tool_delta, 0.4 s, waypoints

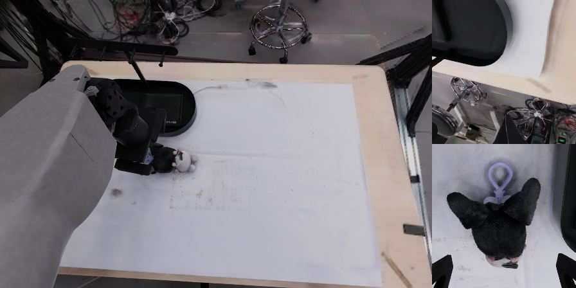R -153 469 152, 12 99 -2, 21 0 98, 88. L -423 373 316, 38 90 20, -93 37 8, 0. Camera 555, -3 94 33, 100 3 0

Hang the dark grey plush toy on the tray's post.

R486497533499500500502
